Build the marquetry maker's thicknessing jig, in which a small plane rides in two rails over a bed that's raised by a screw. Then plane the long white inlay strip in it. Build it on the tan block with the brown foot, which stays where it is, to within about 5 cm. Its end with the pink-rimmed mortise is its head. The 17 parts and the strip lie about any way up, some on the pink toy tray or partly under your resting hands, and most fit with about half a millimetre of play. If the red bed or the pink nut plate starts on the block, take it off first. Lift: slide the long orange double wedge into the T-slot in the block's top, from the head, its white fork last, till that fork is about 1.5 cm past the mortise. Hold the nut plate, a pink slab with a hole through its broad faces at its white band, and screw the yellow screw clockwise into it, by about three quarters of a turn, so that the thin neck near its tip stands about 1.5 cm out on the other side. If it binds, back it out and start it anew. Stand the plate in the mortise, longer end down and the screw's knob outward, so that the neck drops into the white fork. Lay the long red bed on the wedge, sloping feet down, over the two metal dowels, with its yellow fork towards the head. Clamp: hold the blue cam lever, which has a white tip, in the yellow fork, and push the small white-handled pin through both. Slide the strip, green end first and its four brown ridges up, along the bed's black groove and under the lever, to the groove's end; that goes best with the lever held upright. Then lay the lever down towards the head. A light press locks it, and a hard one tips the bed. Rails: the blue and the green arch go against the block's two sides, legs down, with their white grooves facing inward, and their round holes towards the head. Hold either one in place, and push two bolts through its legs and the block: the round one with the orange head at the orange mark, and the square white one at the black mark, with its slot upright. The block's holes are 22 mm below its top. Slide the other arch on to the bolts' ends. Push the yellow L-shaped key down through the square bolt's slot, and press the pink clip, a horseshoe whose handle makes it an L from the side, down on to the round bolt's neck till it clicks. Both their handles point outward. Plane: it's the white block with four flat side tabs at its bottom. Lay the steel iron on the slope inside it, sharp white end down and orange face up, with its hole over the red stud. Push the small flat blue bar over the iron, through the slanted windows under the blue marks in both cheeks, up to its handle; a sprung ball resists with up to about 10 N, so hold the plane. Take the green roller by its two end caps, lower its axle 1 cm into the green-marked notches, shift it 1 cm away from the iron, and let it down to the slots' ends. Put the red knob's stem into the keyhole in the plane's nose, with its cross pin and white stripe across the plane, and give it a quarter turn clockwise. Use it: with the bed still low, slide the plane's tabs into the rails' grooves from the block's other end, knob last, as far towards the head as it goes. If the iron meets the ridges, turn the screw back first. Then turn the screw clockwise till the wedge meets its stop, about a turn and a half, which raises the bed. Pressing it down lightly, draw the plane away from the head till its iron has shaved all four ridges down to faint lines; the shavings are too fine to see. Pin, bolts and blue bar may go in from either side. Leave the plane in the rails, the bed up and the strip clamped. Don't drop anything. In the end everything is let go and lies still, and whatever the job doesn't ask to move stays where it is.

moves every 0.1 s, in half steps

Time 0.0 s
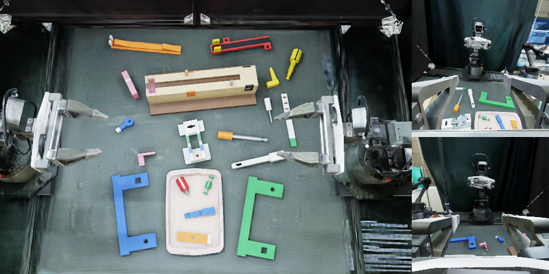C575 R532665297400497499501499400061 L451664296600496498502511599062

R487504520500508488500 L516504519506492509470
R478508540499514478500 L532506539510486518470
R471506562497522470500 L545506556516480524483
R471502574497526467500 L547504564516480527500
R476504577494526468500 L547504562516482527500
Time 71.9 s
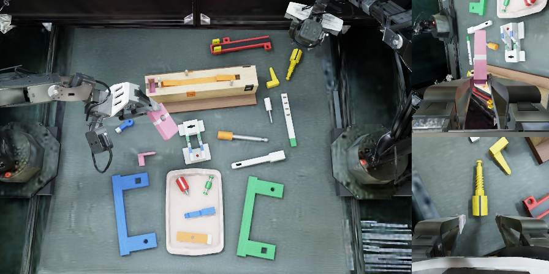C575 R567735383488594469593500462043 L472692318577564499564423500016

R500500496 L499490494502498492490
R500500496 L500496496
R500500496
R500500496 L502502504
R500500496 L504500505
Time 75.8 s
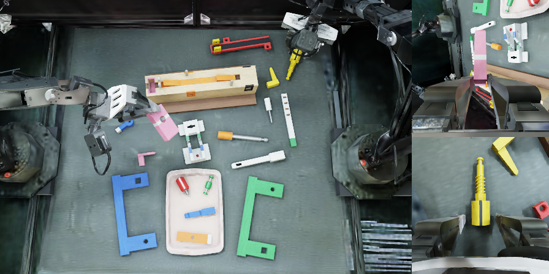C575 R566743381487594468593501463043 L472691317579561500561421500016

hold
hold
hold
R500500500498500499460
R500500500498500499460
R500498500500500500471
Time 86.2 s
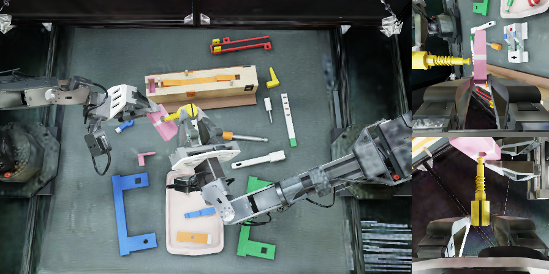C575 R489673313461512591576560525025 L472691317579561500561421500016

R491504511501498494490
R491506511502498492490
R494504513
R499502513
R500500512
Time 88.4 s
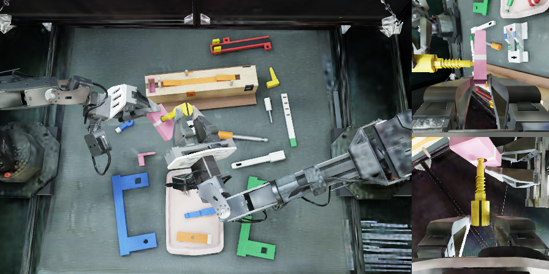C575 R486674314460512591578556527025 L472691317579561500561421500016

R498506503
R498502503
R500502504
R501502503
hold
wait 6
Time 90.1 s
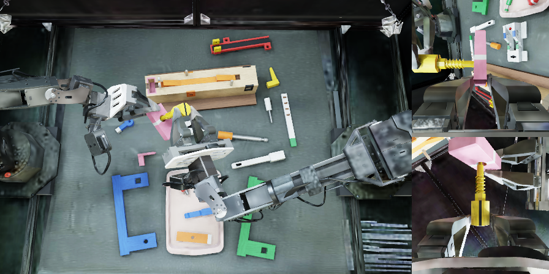C575 R485676314461512591578557526025 L472691317579562500562421500016

R486518501
R486520501 L501496498
R484522499 L504492498
R484524499 L504490498
R487522499 L506488499
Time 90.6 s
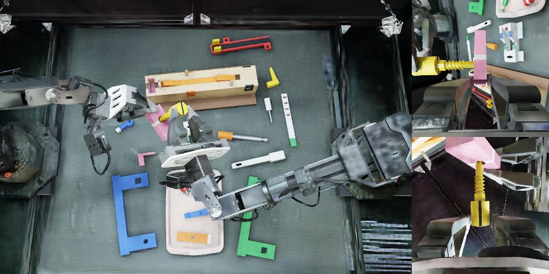C575 R484677315462511592578557526025 L471693317577563500563423500016

R490520496 L508484498
R491518495 L508484498
R491518495 L508484498
R491518495 L508484498
R491518495 L508484498
R491518495 L508484498
R491516495 L508484498
R491518495 L508484498
R491516495 L508484498
R491516495 L508484498
R491516495 L508484498
R491516495 L508484498
R497512493 L508484498
R501508491498494499490 L508484498
R504502490497494498490 L508484498
R508498491 L508484498
R509494489 L506486499
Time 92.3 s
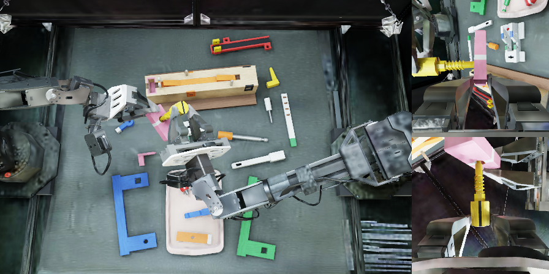C575 R484676315461512591578558525025 L471692317578562500562422501016

R511492490 L504488498
R512490491 L501492498
R515488491 L501494498
R512492491
R508496491
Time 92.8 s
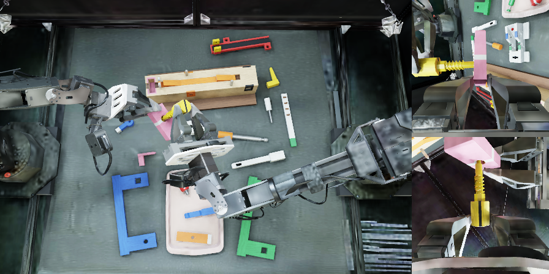C575 R486675315460512591577558526025 L472691317579561500561421500016

R507500493 L494504501
R507500493 L494504501
R507500493 L494504501
R507500493 L494504501
R505500491 L494504501
R505500491 L494504501
R509500494 L496504502
R507500493 L497504501
R507500493 L497504501
R507500493 L497504501
R507500493 L496504502
R507500493 L496504502
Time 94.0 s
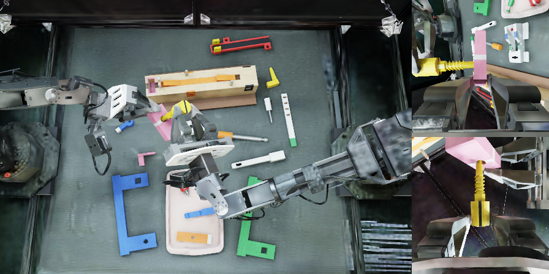C575 R486675315460513591577558526025 L472690317579561500561421500016

R506498494 L496504502
R505498496 L497506501
R504498498 L497506501
R504498498 L497506501
R504500498 L496506502
R504500498 L496506502
L496506502
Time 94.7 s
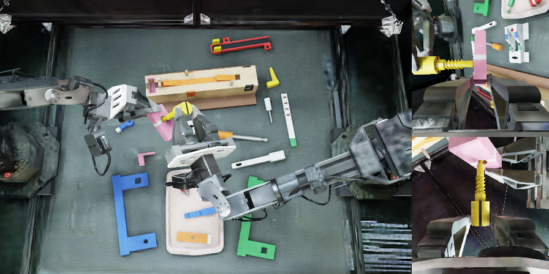C575 R486674314459513590577557527025 L472690317579561499561421500016

L496506502
L496506502
R500500500502502504490 L496506502
R500502500503502507490 L497506501
R500502500503502507490 L497506501
R497504501 L497506501
R494504501 L497506501
R494506501 L497506501
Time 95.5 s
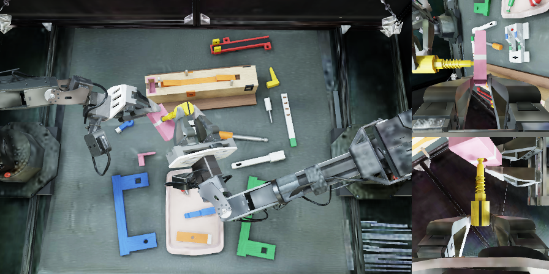C575 R487674314460511591576559526025 L472690317579561500561421499016

R494506501 L497506501
R494506501 L497506501
R493506503 L497508501
R493508503 L497508501
R492508502 L499506502
R491510499 L499504502
R491510499 L499506502
R492510498 L499504502
R491512499
R492514502
R491514504
R488514504
R488512504
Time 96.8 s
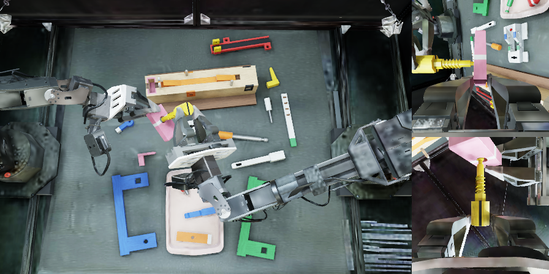C575 R487674314460511591576559527025 L472691317579561499561421500016

R486512503
R487512502
R487510502
R487512502
R489514503
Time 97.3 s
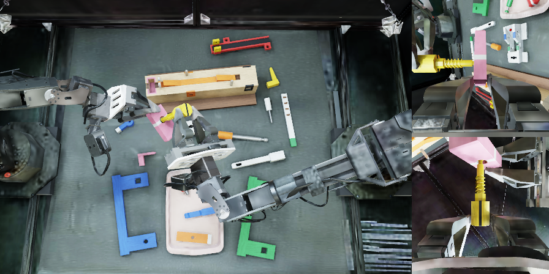C575 R486675314460511591576558527025 L472691317579561499561421500016

R489512503
R489510503
R491510504
R491510504
R489510503
R489510503
R491510504
R491510504
R489510503
R489510503
R491510504
R491510504
R491508504
R494504501
R499498502
R502496501
R503494502
R502492501
R501494503
R501496503
R501496503
R501496503
R501496503
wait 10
R497496501
R497496501
R497496501
R497496501
R497496501
R497496501
R497496501
R497496501
R497496501
R499496502
hold
hold
hold
hold
R497498501
hold
R497502501
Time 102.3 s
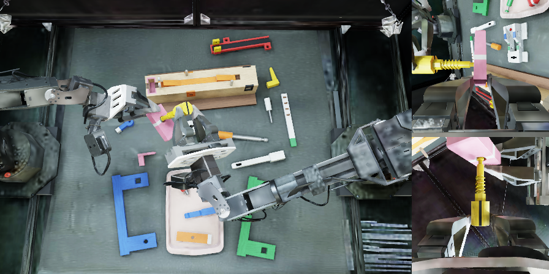C575 R486674314460511591576559527025 L472691317579561500561421500016

R496502500
R496504500500502500490
R494506501
R494510501
R493512500
R493516500
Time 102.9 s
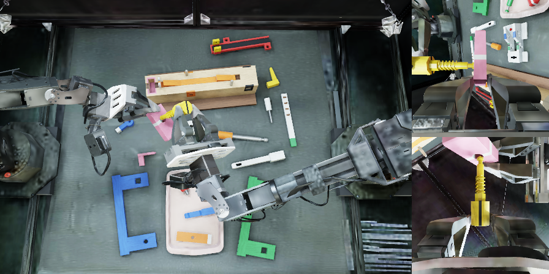C575 R486673314461510591576560526025 L472691317579561500561421500016

R493518500
R491520499
R490520501
R490522501
R490522501
R488524500
R488522500
R488524500
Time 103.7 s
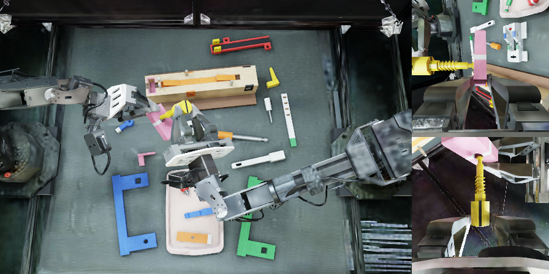C575 R486673315461510592576560525025 L472691317579562500562421500016

R489524498
R489524498
R489524498
R489524498
R489524498
R489524498
R489524498
R489524498
R492520498
R494516499
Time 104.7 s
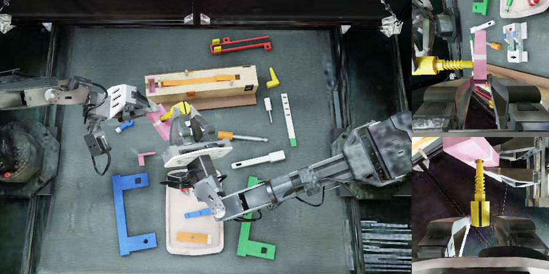C575 R485675314461510592576559526025 L472691317579561500561421500016

R496510500
R496510500
R497512501
R497510501
R497510501
R497510501
R497510501
R497510501
R498510499
R498510499
R500508500
R503506502
R503508502
R505508503
R505508503
R502508504
R506504499
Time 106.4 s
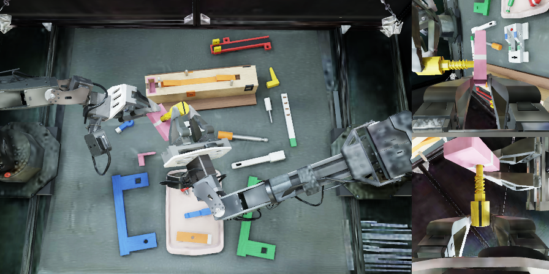C575 R484676315460511591576560526025 L472691317579561500561421500016

R506504494
R504504493
R502502492 L499504502
R501502494 L499504502
R500498496
R500498500
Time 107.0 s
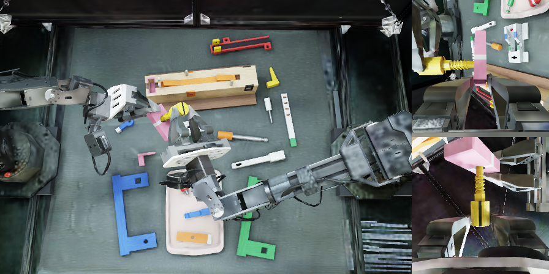C575 R484676315460510591576560526025 L472691317579561500561421500016

R500500500
R502500501
R504502505
R506502501
R507504500
R507504497
R506504494
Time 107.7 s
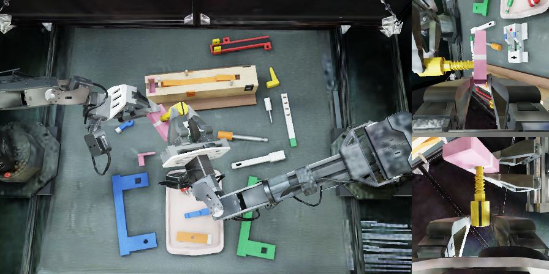C575 R484677315460511591576560526025 L472691317579561499561421500016

R504504493
R502504492
R501502494
R500498496
R500498500
R500498500
